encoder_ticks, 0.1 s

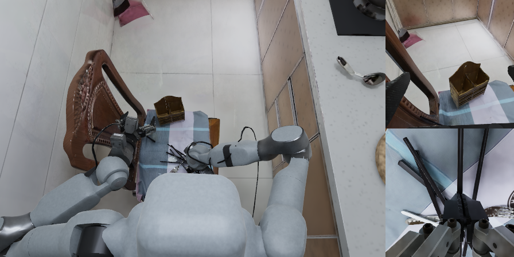R joints 6 70 -88 94 -63 32 -46, 340 7 60, 11 11 -99, -71 71 0, 5. L joints 74 -23 -14 -142 -71 20 -47, 452 213 417, 88 -11 -46, -13 -99 -1, 100. Camera 4 -3 1379, 38 1 -92, 5 -100 1
2111,2846,1043,3116,1326,2417,1526,5,2888,1781,1885,433,1236,2271,1513,100

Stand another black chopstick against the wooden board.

2112,2831,1065,3130,1377,2388,1504,0,2888,1781,1885,433,1236,2271,1513,100
